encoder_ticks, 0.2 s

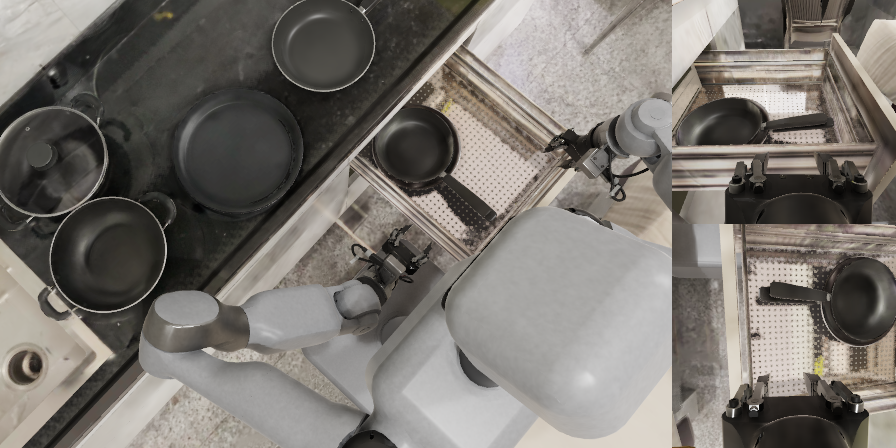R joints -151 65 101 129 -19 24 -62, 57 -497 349, 20 0 -98, 98 -1 20, 41. L joints 159 78 -70 -121 -69 -5 -29, 160 -183 279, -1 -80 -60, -100 1 0, 56. Camera 171 96 1491, 12 -13 -98, -74 -67 0
329,2791,3198,3513,1829,2322,1344,41,3862,2930,1250,666,1264,1995,1717,56

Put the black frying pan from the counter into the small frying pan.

318,2767,3332,3531,1958,2325,1326,42,3862,2930,1250,666,1264,1995,1717,56
